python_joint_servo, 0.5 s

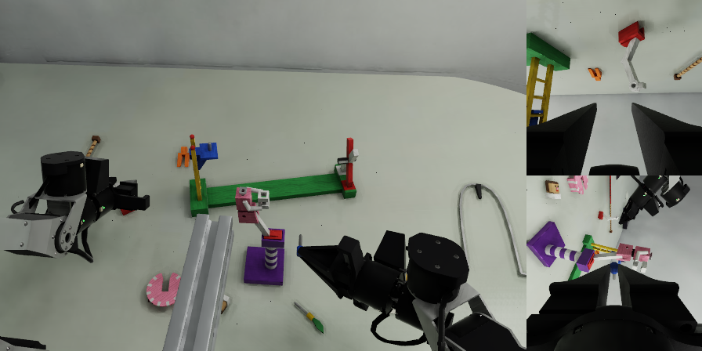R joints 31 52 7 30 -27 74, 203 -74 176, 50 83 -24, -1 28 96, 9. L joints -2 83 25 26 3 2, 372 269 110, 85 -8 -52, 9 100 0, 40. Camera -122 -37 708, 66 5 -75, 8 -100 0
right.servo_j([0.546, 0.900, 0.122, 0.515, -0.469, 1.293])
right.gripper.move(0.009)
left.servo_j([-0.030, 1.446, 0.438, 0.460, 0.044, 0.032])
left.gripper.move(0.040)

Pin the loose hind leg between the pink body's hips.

right.gripper.move(0.000)
left.servo_j([0.255, 1.541, 0.571, 0.315, 0.572, 0.403])
left.gripper.move(0.041)
